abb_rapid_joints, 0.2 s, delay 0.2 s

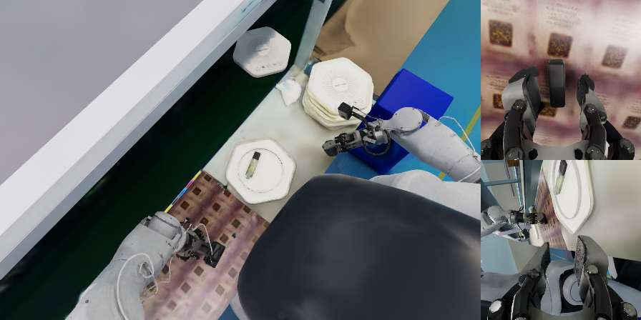R joints -157 -52 140 -103 43 -19 67, 166 -411 115, 61 67 -43, -28 -32 -90, 30. L joints -25 -87 65 -91 80 -25 32, 296 114 19, -35 -7 -93, -21 98 0, 43. Camera 198 19 967, 19 -24 -95, -78 -63 0
T_ROB_R: MoveAbsJ [-156.9,-52.1,139.9,-103.2,42.6,-19.3,67.4], vmax, fine, tool0;
T_ROB_R: g_MoveTo 29.7;
T_ROB_L: MoveAbsJ [-24.9,-87.0,65.5,-90.6,80.5,-25.1,31.5], vmax, fine, tool0;
T_ROB_L: g_MoveTo 42.8;

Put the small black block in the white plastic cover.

T_ROB_R: g_MoveTo 30.4;
T_ROB_L: MoveAbsJ [-24.3,-87.3,65.6,-90.0,80.8,-24.9,31.7], vmax, fine, tool0;
T_ROB_L: g_MoveTo 38.9;
